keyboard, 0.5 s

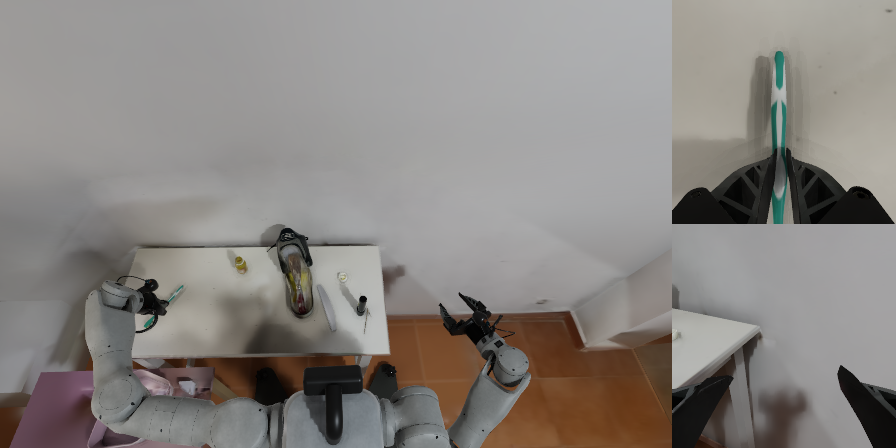R 406 1087 455, -40 28 88, 91 -1 42, 82. L -581 1192 480, 18 92 34, 88 0 -47, 10. Camera 1212, 2 82 57, 100 -2 0

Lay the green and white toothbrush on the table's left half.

L> a1 f1 x10
